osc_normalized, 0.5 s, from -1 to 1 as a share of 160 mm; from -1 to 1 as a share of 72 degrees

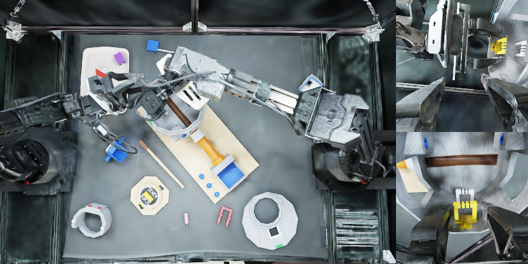R 188 22 143, -3 -3 -100, 77 64 -4, 41. L 189 126 226, 28 -96 5, -14 -10 -99, 53. Camera 7 6 846, 10 -2 -99, 0 -100 2

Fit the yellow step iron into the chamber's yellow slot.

[0.001, -0.003, 0.003, 0.000, 0.000, 0.002, -0.35, 0.000, 0.000, 0.000, 0.000, 0.000, 0.000, -0.70]
